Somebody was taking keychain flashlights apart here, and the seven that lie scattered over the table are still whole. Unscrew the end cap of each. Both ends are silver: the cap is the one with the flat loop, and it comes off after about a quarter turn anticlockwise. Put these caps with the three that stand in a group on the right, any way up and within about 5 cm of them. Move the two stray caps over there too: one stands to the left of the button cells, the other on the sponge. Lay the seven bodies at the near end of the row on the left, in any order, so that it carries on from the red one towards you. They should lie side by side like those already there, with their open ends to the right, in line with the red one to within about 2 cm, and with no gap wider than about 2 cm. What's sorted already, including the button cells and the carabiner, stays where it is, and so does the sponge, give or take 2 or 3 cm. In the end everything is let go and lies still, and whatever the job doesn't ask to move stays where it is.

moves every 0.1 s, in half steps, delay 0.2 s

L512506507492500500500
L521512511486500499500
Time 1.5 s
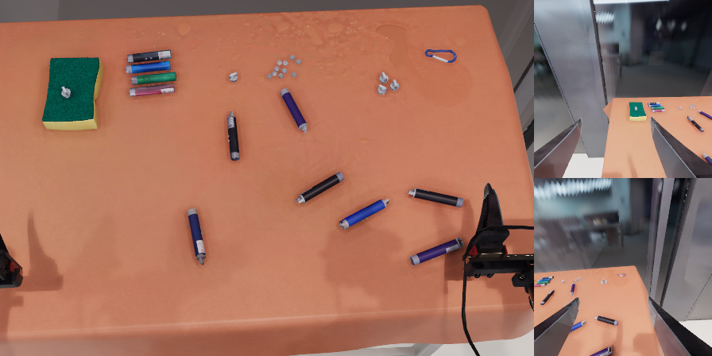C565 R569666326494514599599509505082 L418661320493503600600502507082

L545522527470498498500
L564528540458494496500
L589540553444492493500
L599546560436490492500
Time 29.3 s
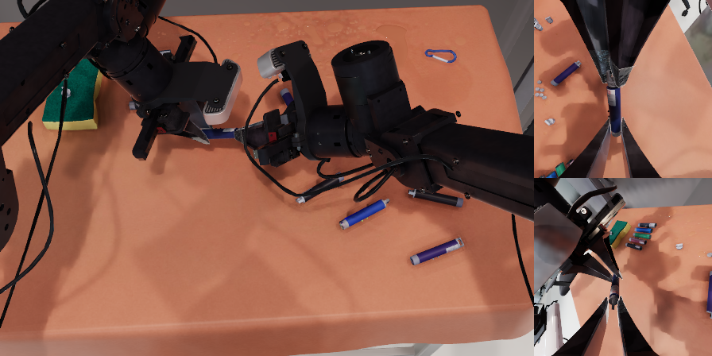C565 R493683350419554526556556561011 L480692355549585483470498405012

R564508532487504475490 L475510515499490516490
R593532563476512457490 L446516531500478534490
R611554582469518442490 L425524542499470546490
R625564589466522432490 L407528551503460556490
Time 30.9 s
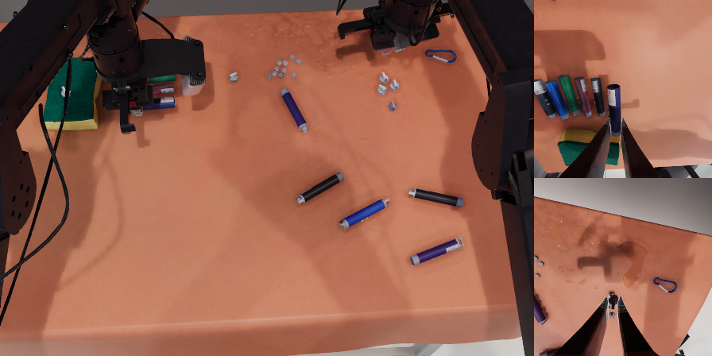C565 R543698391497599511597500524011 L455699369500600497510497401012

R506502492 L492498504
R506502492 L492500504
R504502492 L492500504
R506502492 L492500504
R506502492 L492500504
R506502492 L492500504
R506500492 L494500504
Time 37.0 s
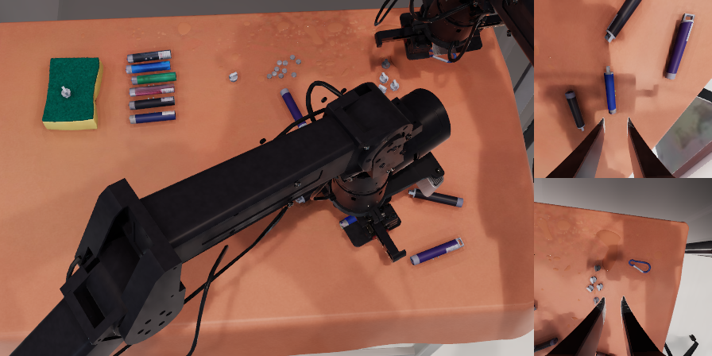C565 R553692386497597524599499517018 L525700329504600504546502411026

L505534516502496496500
L509532511
L506540502
L504530502
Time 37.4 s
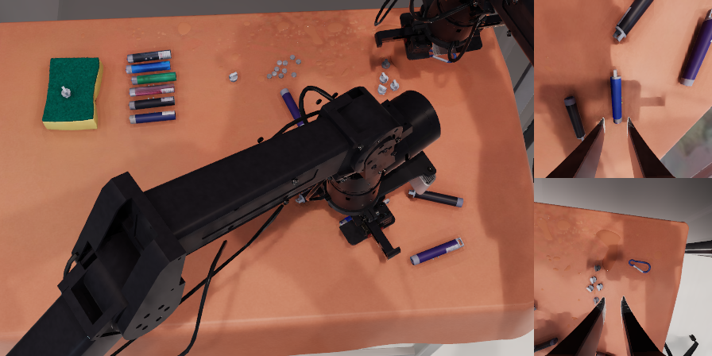C565 R553692386497597524599499517018 L524705331505600505548502412026

L506518504
L506512504502500496474
L506512504502500496474
R498500500 L502510508504500500486
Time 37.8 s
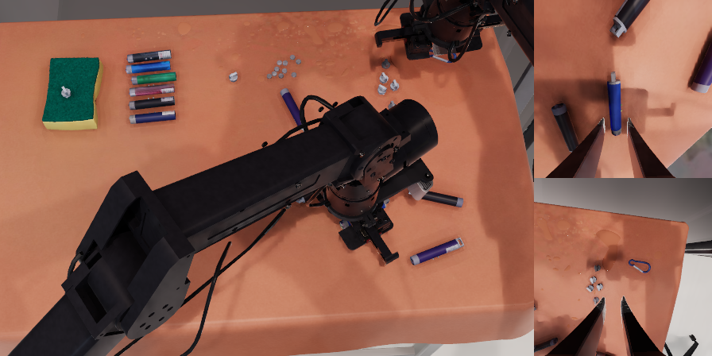C565 R554692386497597524599499517018 L525709331505600504548501412020

R498500500500502502500 L502510508502500500488
R483496489499516512500 L500500508502500500488
R469490478499528522500 L500490506502500500488
R444482465498550542500 L485470511500506496490
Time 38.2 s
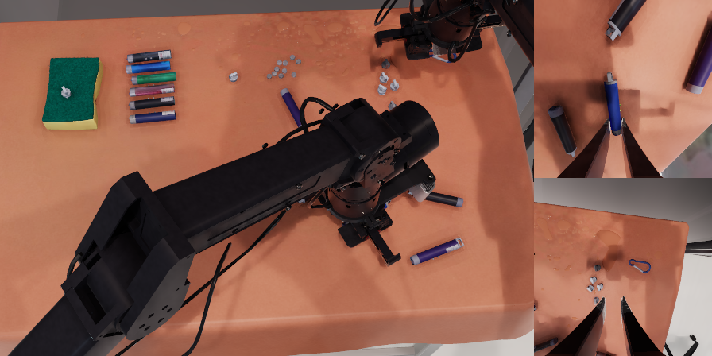C565 R553692385497597523599500515018 L525709331506600504548501412013

R424476456495568556500 L473448516498514492490
R409472449486582567500 L430440536497538474490
R403468446480586573500 L397444554494558460490
R401468444470586576500 L376452573499570446490
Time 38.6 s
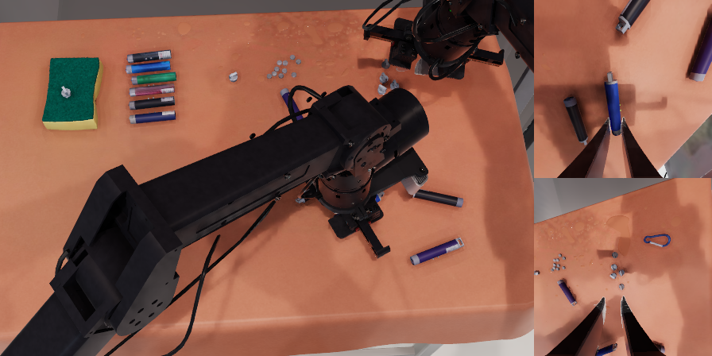C565 R544690376480595523595524482018 L520705333508600503542499409013

R401466444463584578500 L375456577505576440490
R403466444454582577500 L388456562512576439490
R401464444448578577500 L399456552513572441490
R407466449444568573500 L424464532513556453490
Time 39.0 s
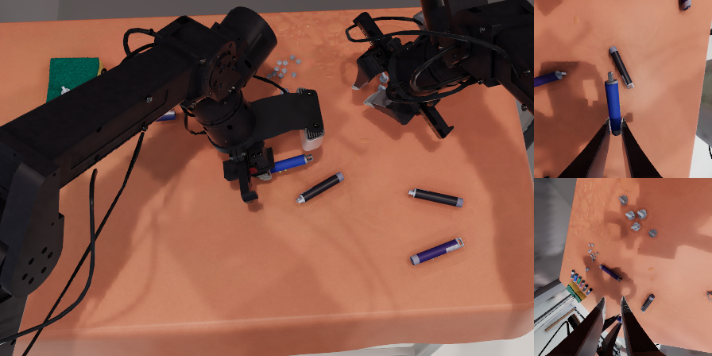C565 R526684363452584524554550433018 L495697347536593491506488401013

R413466453444560569500 L449474519510542463490
R426472462449548557500 L484486501503526476490
R434476470453538549500 L502490494501514486490
R439488482464526538500 L510490493498508492490
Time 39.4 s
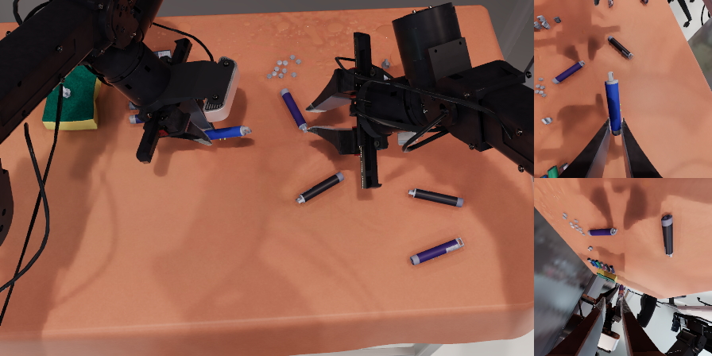C565 R510679352430567524501534406018 L480693355554582484475497403013

R442498491472518528500 L510492495498504492490
R452508501485510517500 L508494494498502492490
R462516506491506510500 L508494494498502494490
R476512507 L508494496498502494490
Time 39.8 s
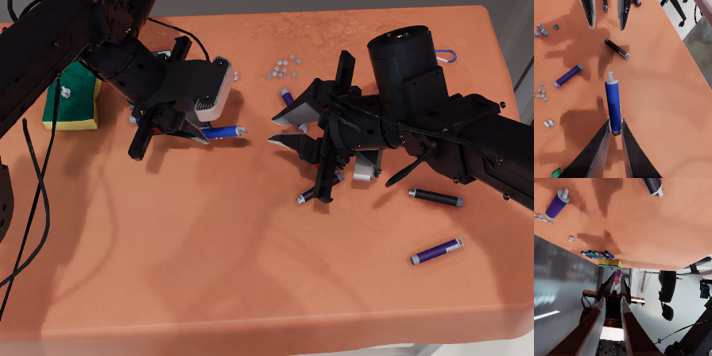C565 R499677348421556523480512403018 L480692355556581482471498404013

R486508507 L508492496498502494490
R494504508 L508494494498502494490
R496504506 L508494494498502494490
R496502506 L508494494498502494490
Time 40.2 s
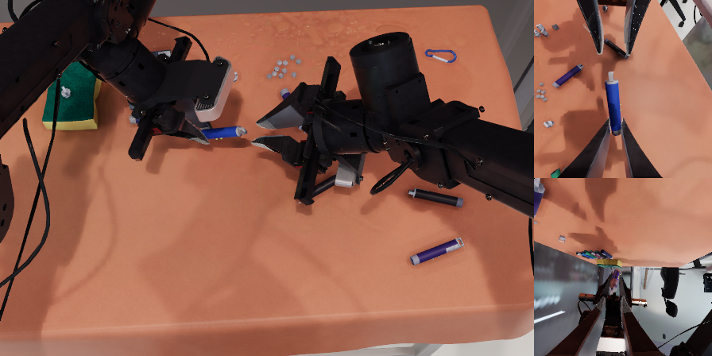C565 R496679348419555523478508403018 L480692355556581482471498404013

R496502506 L508494494498502494490
R496502506 L508494494498500494490
R496502506 L508494494498500494490
R496502504 L506496496
R496502502 L506492498
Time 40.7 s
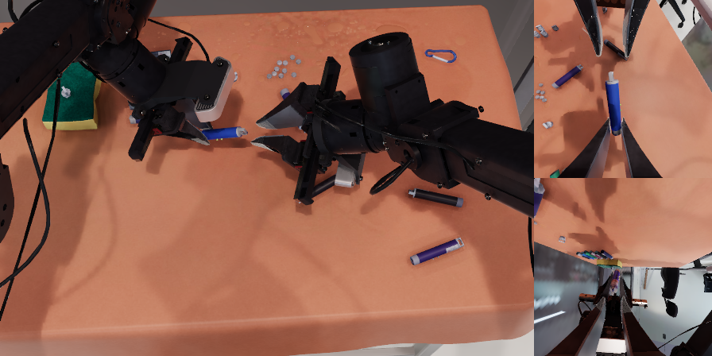C565 R496679349420555523478508403018 L480692355556581481471498404013

R496502502 L506492498
R498502502 L504494500
L504494500
L504494500
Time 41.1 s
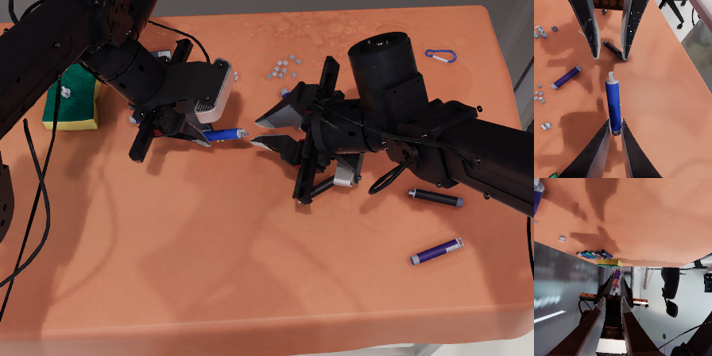C565 R495679349419555523478508403018 L481692354557580481471498404013

R498502502 L504494500
R498502502 L504494500
L504494500
L504494500
L504494500
L502496500
L502496500
L502496500
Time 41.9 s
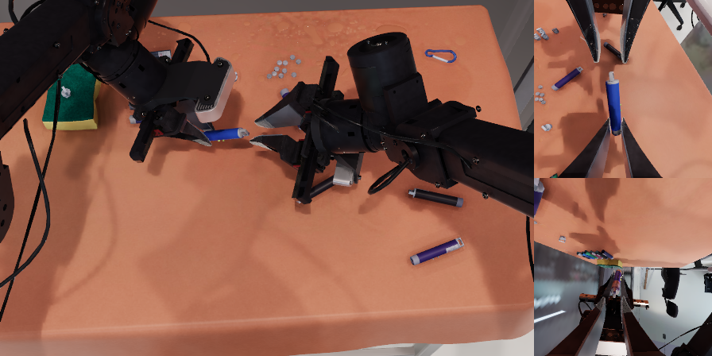C565 R495679349419554523478509403018 L481692354557580481471498404013

R498502502494504502500 L500496500
R494502502490506503500 L502496500
R490506501486508505500 L502496500
R484508503484510507500 L502496500
R484510505490506505500 L502496500
R486508505496504502500 L502496500
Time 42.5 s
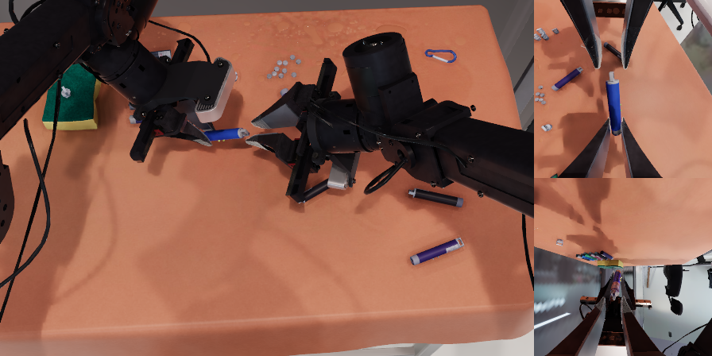C565 R494680349419554523474502403018 L481692354557579481471498404013

R490504503 L502496500
R494502502
R498502502500500500482
R500502502500500500482
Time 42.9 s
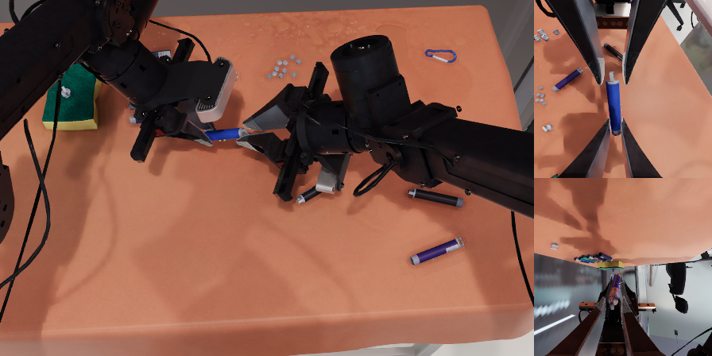C565 R491682350419554523472499404018 L481692354558579481471498404013

R500500500498500500489
R500500500498500500489 L502498500
R500500498514490497489
R500500498531480492490
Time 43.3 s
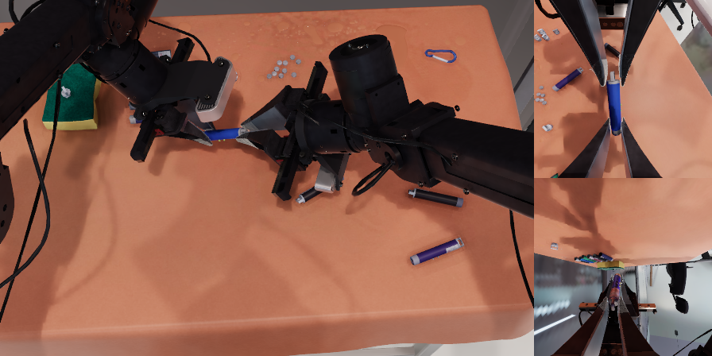C565 R491682350419554523472499404011 L481692354558579481471498404013

R500500496563458482490 L500498498
R502500494590442473490
R502500494606432470490
R504502494612428468490
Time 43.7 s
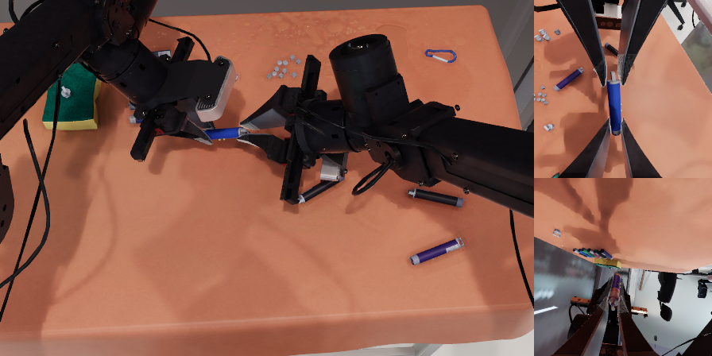C565 R491682350419554523488523403011 L481692355558580481471499404012

R506502494614426466490
R506502494614426466490
R506502494614428466490
R506502494614428466490
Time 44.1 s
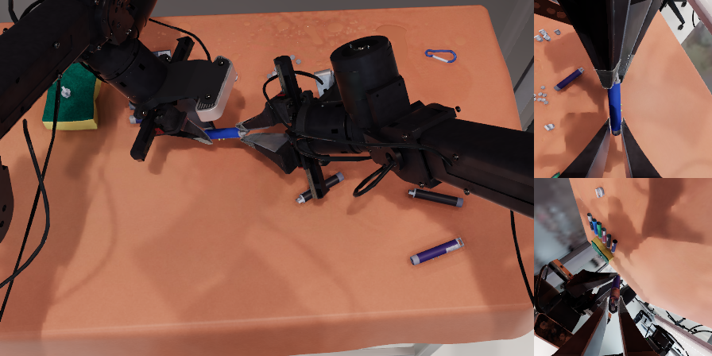C565 R492682350419554523534575443011 L481691355558580481471499404012

R506502496604434468490 L500502498
R506502498594440471490
R510498499561462481490
R512494497535478490490
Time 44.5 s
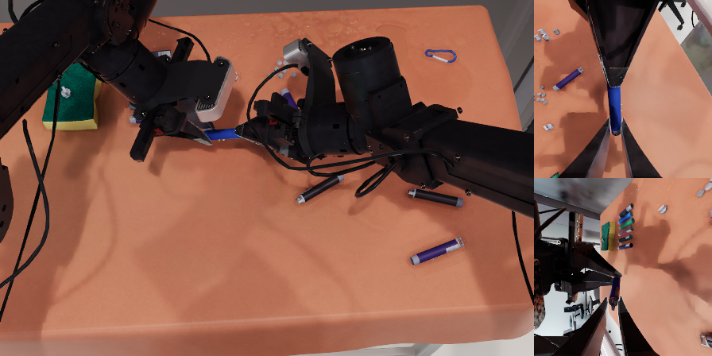C565 R492683350419554523558580517011 L481692354557580481471498404013

R524488493514492495490 L498502502
R535482492506496496490 L494504504
R553496517497500482490 L479508509501496512490
R566512538492500467490 L467514514501490520490
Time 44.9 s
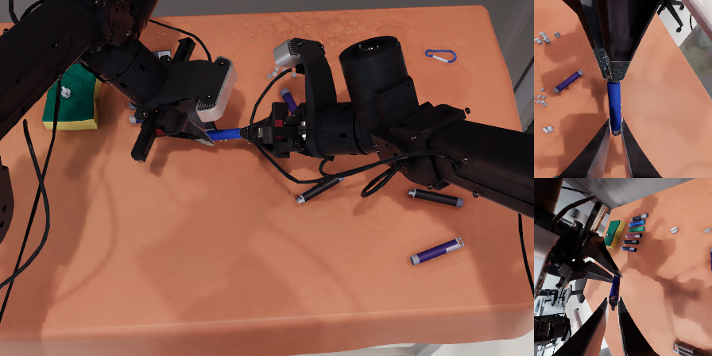C565 R495681350419554524559570540011 L482691354559579480471498404013

R590538571487504445490 L439524525502478538490
R609562588482504429490 L416530533501468550490
R621570595480504421490 L400534540505460560490
R623570589478504421490 L393536542506458562490
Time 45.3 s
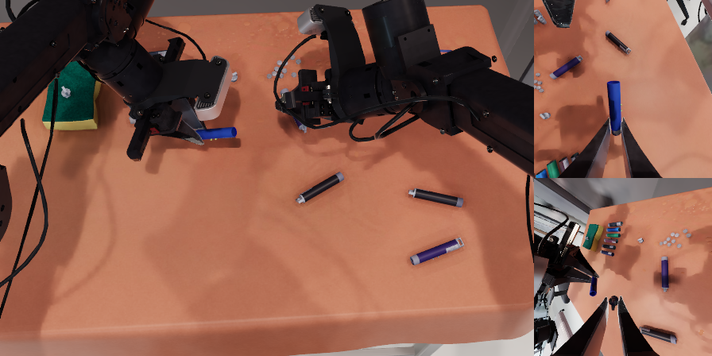C565 R507683362434571524574556536011 L476693356549585484478494403013

R614560579478504425490 L404530539509462557490
R608554572478504431490 L418526535511466547490
R585540549481502447490 L442518527510476533490
R567530528484502459490 L459512520507484522490
